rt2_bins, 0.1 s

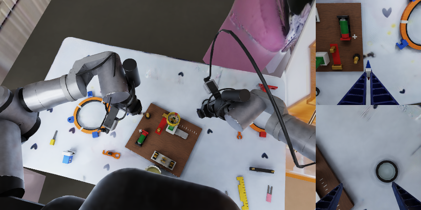R 495 -139 112, 38 33 -86, 66 -75 0, 80. L 378 156 183, 0 0 -100, 25 97 0, 8. Camera 140 -12 915, 36 8 -93, 23 -97 0

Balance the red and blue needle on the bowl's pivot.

0 130 125 124 128 128 125 59 130 114 132 127 128 127 255
